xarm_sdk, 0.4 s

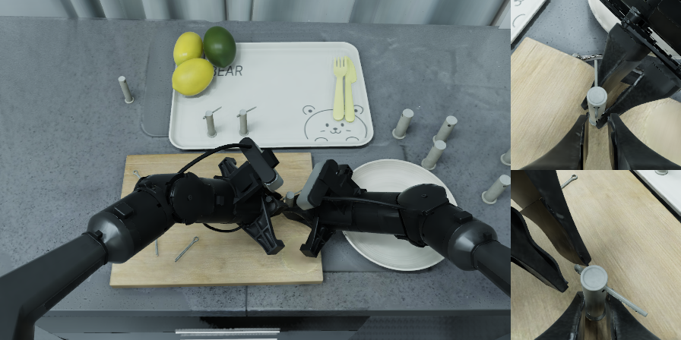R 331 -34 37, 31 73 -61, 92 -39 1, 13. L 320 -9 72, 34 -59 -73, -87 -50 0, 11. Camera 5 11 705, 51 2 -86, 3 -100 -1
right.set_servo_cartesian([331.3, -34.5, 37.2, 179.0, -52.3, 67.9])
right.set_gripper_position(107)
left.set_servo_cartesian([320.4, -8.8, 72.0, -179.7, -43.0, -60.4])
left.set_gripper_position(93)

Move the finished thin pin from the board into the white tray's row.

right.set_servo_cartesian([329.0, -33.1, 35.1, 179.2, -51.9, 68.4])
right.set_gripper_position(0)
left.set_servo_cartesian([315.6, -1.3, 74.3, -179.3, -43.4, -60.6])
left.set_gripper_position(88)
